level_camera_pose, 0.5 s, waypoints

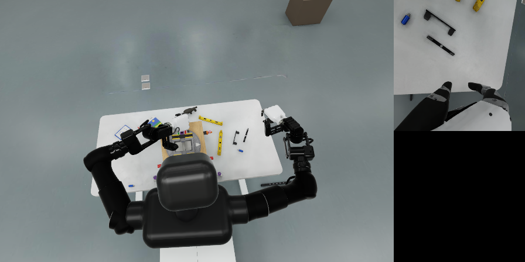R 362 977 627, -25 93 27, -22 -32 92, 26, tips -3 143 198, -3 171 212, -19 118 166, -41 123 160, -62 131 156. L -104 946 567, -14 86 49, 97 3 22, 7, tips 14 126 199, 15 155 214, 27 115 170, 49 119 164, 70 124 158. Camera 1151, -1 87 49, 100 1 0
R590744407475593527478468592026t500500500i500500500m500500500r500500500l500500500 L474737392486586549597503522007t500500500i500500500m500500500r500500500l500500500

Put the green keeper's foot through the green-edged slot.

R590744407475593527478468592030i500499500 L474740394485585550598504522000
